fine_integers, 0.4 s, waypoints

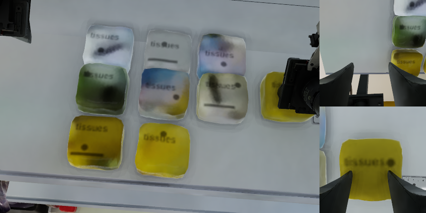R 331 -296 73, 73 -2 -69, -4 -100 0, 55. L 336 236 242, 44 -2 -90, -6 -100 0, 55. Camera 18 9 705, 39 -3 -92, 2 -100 4
33088,-29566,7343,28745,-532,12382,5476,33577,23643,24192,30498,-908,7067,5477

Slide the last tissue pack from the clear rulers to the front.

25190,-29216,5367,29986,-747,8818,5538,33568,23649,24220,30488,-913,7098,5530
